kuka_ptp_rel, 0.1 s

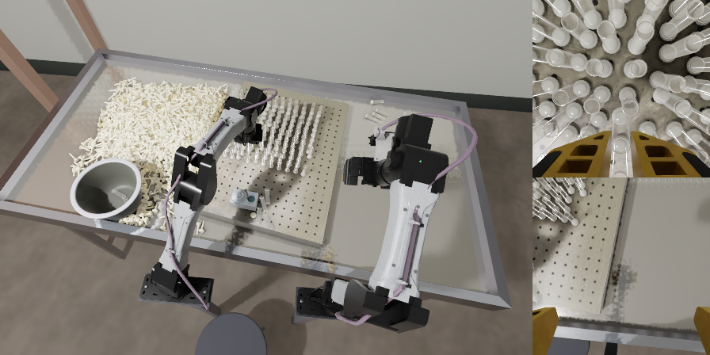R joints -12 77 98 -85 -5 -11, 272 -272 351, 45 0 -89, 1 -100 1, 94. L joints -20 137 127 -63 -6 -20, 511 71 138, 32 1 -95, 3 -100 0, 11. Camera -103 -25 958, 49 2 -87, 8 -100 2

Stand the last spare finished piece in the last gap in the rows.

L: PTP_REL {A1 0.15, A2 -0.56, A3 -1.09, A4 0.91, A5 0.64, A6 1.84}
L: GRIP(7.5)
